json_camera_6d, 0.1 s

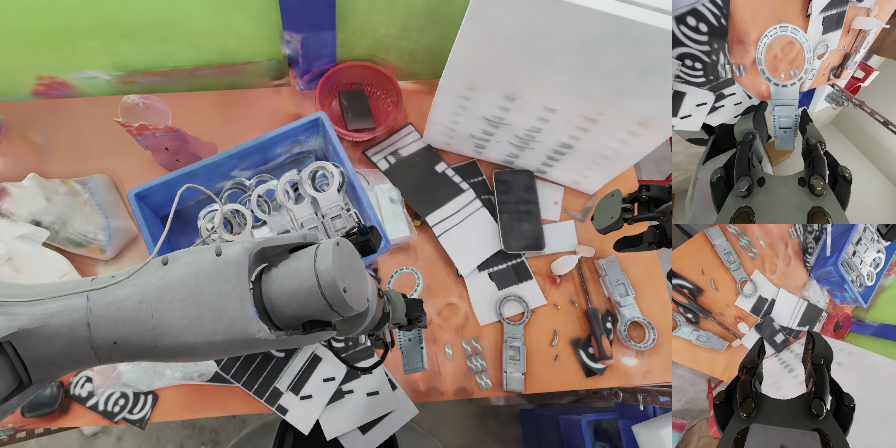R 364 11 647, -61 29 73, -71 -61 -35, 54. L 100 141 683, 50 31 80, 85 -34 -40, 40. Camera 851, 0 -30 -95
{"right": {"position": [0.364, 0.011, 0.647], "rotation": [-0.348, 0.732, -0.585, -0.710, -0.614, -0.346], "gripper": 0.054}, "left": {"position": [0.100, 0.141, 0.683], "rotation": [-0.149, -0.886, 0.439, 0.850, -0.342, -0.400], "gripper": 0.040}}

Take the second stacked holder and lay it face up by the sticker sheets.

{"right": {"position": [0.415, 0.014, 0.683], "rotation": [-0.209, 0.842, -0.497, -0.861, -0.400, -0.315], "gripper": 0.054}, "left": {"position": [0.098, 0.178, 0.727], "rotation": [-0.030, -0.959, 0.281, 0.943, -0.120, -0.309], "gripper": 0.020}}
